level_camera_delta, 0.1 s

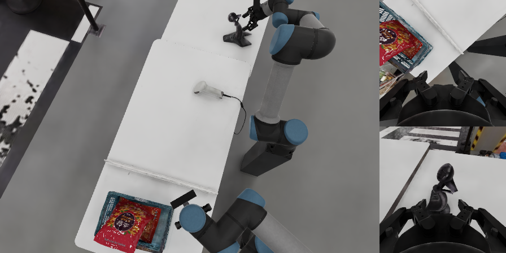R 310 1350 1045, -64 77 5, 10 3 99, 85. L 12 1114 -19, 3 100 0, 87 -2 49, 85. Camera 1425, 0 96 29, 100 0 0

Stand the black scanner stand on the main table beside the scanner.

R482521501500499500477 L500500500
